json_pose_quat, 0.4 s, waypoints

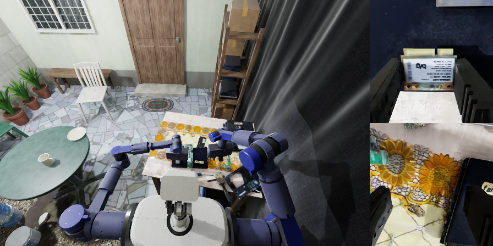R 438 -213 146, 0 -1 -100, -18 98 -1, 42. L 453 58 55, 1 1 -100, 1 -100 -1, 29. Camera -108 -26 1096, 67 4 -74, 5 -100 0
{"right": {"position": [0.438, -0.213, 0.146], "rotation": [0.001, -0.088, 0.996, -0.004], "gripper": 0.042}, "left": {"position": [0.453, 0.058, 0.055], "rotation": [0.004, -1.000, -0.003, -0.004], "gripper": 0.029}}

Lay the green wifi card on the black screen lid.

{"right": {"position": [0.438, -0.211, 0.146], "rotation": [0.002, -0.087, 0.996, -0.001]}, "left": {"position": [0.452, 0.057, 0.041], "rotation": [0.003, -1.000, -0.001, -0.001], "gripper": 0.000}}
